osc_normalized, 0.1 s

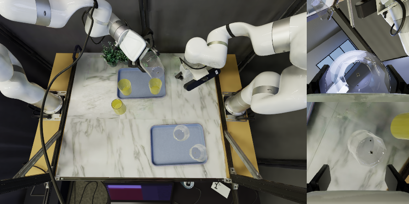R 146 -249 121, 16 -12 -98, 48 -86 19, 88. L 81 -49 323, -71 -69 -9, 51 -60 62, 81. Camera -282 -56 872, 33 0 -94, 1 -100 0

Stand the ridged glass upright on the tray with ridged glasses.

[0.047, -0.026, -0.017, 0.061, 0.054, -0.100, -0.99, 0.000, 0.000, 0.000, 0.000, 0.000, 0.000, -0.04]
